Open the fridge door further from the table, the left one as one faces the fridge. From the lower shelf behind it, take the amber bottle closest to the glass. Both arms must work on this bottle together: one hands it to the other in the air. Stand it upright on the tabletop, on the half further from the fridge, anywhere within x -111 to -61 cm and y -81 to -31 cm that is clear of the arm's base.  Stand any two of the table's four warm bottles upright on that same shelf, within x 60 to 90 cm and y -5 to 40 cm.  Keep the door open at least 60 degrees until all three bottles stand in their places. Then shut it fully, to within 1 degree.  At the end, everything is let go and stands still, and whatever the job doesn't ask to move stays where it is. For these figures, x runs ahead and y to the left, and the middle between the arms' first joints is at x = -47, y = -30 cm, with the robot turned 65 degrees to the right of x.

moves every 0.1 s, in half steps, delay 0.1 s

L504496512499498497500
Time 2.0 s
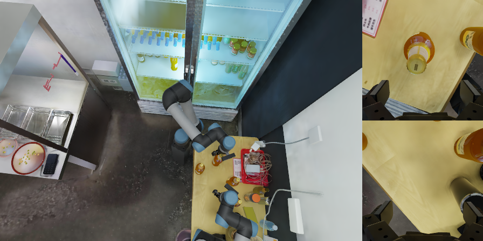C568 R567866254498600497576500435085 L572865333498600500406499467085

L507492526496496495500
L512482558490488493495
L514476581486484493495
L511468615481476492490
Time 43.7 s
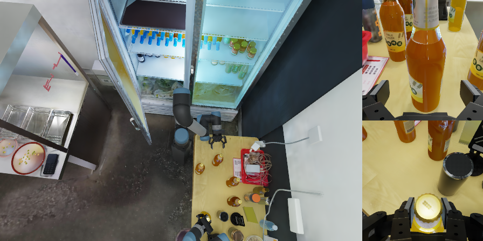C568 R546879222548581532555500417036 L576899346506542410400500494085

R500500500500500500535 L501526448
R497496498499500502524 L501526448
R493490496499500502512 L502526446
R485474490 L502526446
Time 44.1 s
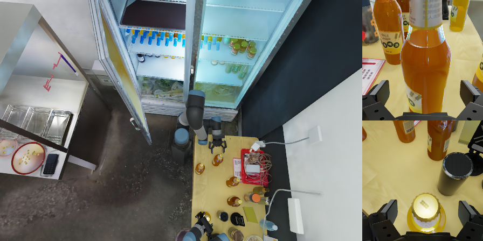C568 R546878222548582532555500416074 L576904337506542410400500494085

R477462485 L501526443
R467444478 L501522451
R460434474 L501520458
R453422469 L502512472
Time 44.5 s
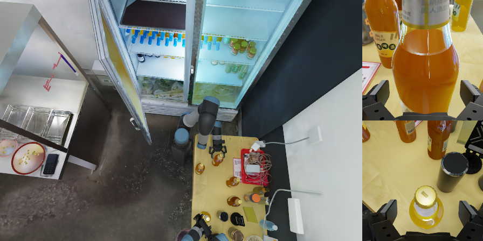C568 R542871219548582532555500417075 L576908328506542410400500494085

R452420468 L500508481
R457428471 L501502491500500500460
R462438475 L501502496500500500460
R473458482 L499500497500500500460
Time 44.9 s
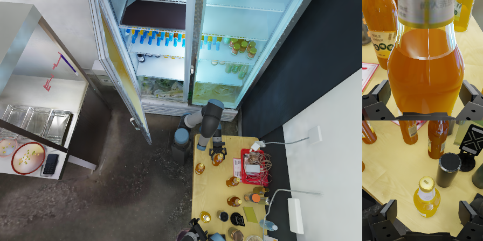C568 R534857214548582532555500417075 L577909326506542410400499493074

R480470487 L499500497500502500460
R493488493 L499500497500502500460
R496494495 L499500497500502500460
L500492500
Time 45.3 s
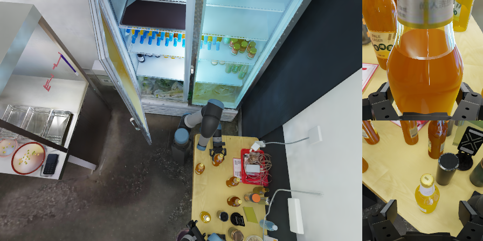C568 R531852212548582532555500417075 L577909325505542410400499494067

L500484500
L501456503
L501434503
L499412504
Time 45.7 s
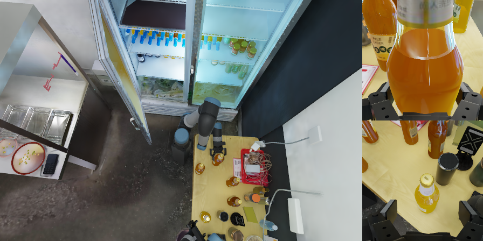C568 R531852212548582532555500417075 L577905326505543410400499494067

L499406504501500498490
L499420504
L501440503
L502470501
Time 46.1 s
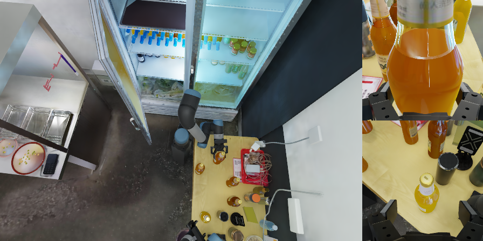C568 R531852211548582532555500417075 L576891327505544410400498494067

L502482501
L503492499
L503492499
L503492499
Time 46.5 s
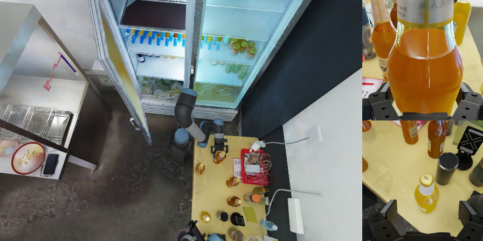C568 R530852211548582532555500417075 L576889327505544410400499494067

L501492498
L501494498
hold
hold
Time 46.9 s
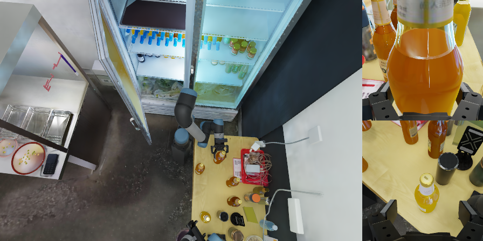C568 R530852211548582532555500417075 L576888327505543410400499494067

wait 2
L500500514501496498490
L503500528501492498490
L505500565500482500490
L504500592500474500490
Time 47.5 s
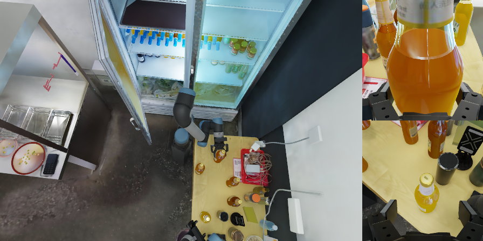C568 R530852211548582532555500417075 L577888331510544410401500489067

L500500627500464500490
L497502639500458500490
L491502652500452500490
L485504650500450500490
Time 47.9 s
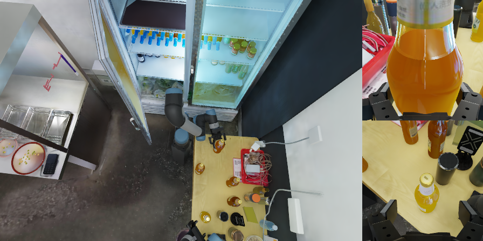C568 R530852211548582532555500417075 L577888353529543415405500468067

L476504649500450500490
L471506646499450502490
L464504646499448502490
L457506644499446502490
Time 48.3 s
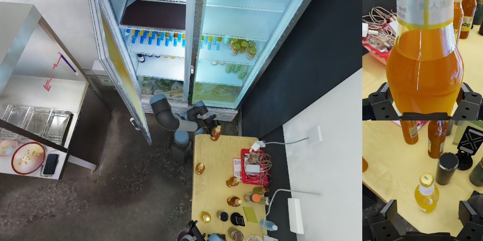C568 R530852211548582532555500417075 L572888383557543430423500437067

L450504642500446500490
L445504641500446500490
L439502640500446500490
L434502636500446500490
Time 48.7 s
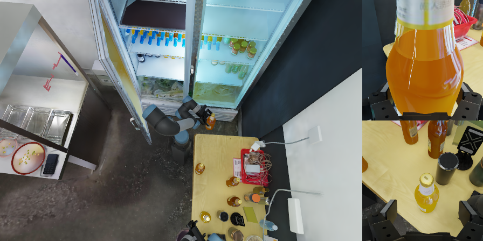C568 R530852211548582532555500417075 L564889406575543451445500416067

L427502632500448500490
L425500632500448500490
L420498629500450500490
L416498627498450499490
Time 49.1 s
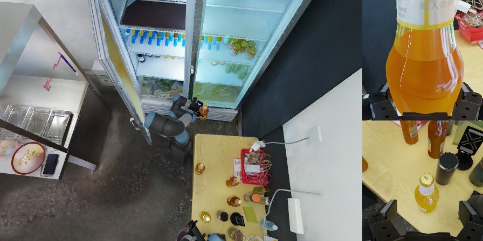C568 R530852211548582532555500417075 L551889431587543478476501403067

L409498624497452501490
L405498622497452501490
L403496618500454500490
L402496615500456500490
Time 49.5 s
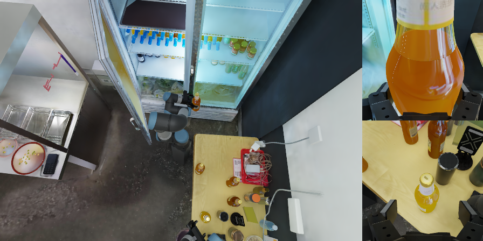C568 R530852211548582532555500417075 L535888453590543506506500400067

L398496615500458500490
L396496614499458502490
L396496614499458502490
L396494614499458502490
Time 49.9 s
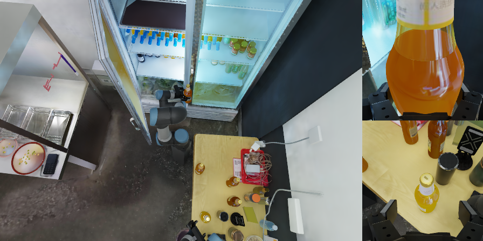C568 R530852211548582532555500417075 L516886474585543530533500406067

L396496614498460499490
L396496614498460499490
L400498616498462499490
L401498617500462500490
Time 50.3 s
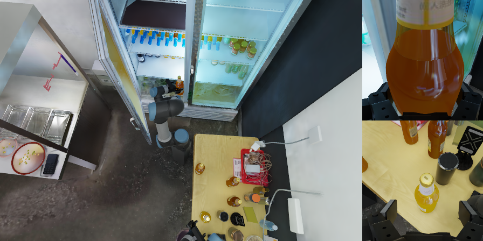C568 R530852211548582532555500417075 L498885495575543550555500417067

L405502622500462500490
L409504624499460502490
L416510627499462502490
L422514629500464500490
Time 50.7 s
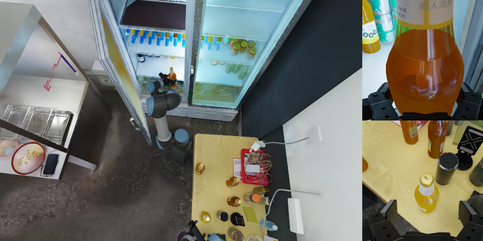C568 R530852211548582532555500417075 L479884520559543568576500435067

L448520629500470500490
L471520627498474499490
L510520619498484499490
L532518612500492500490
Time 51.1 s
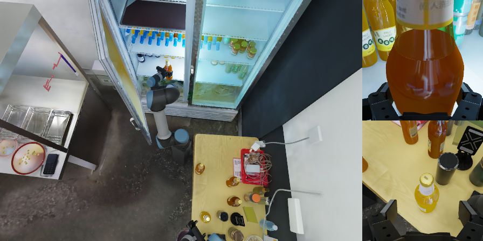C568 R530852211548582532555500417075 L472887544547543577586500448067

L551516601
L551514594
L546516576
L537518563
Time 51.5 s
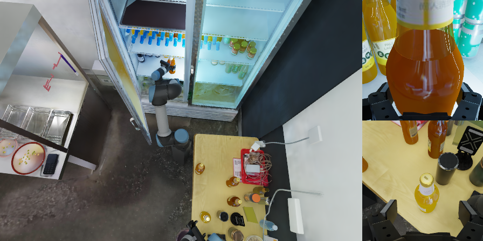C568 R530852211548582532555500417075 L481889561546543578586500449067

L526520541
L517520528
L508518513
L506516506
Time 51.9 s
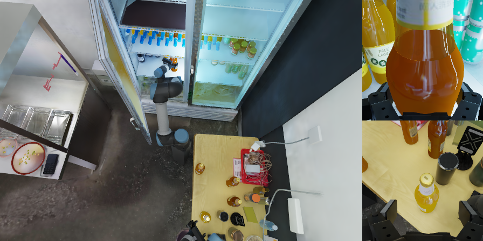C568 R530852211548582532555500417075 L484892566546543577586500449067

L502512501
L502510501
L502508501
L502506501
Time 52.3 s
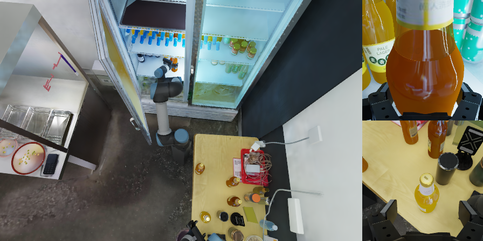C568 R530852211548582532555500417075 L485893566546543577586500449067

L502504501
L502504501
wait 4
L500504500
L500506500
L500506500
L500506500
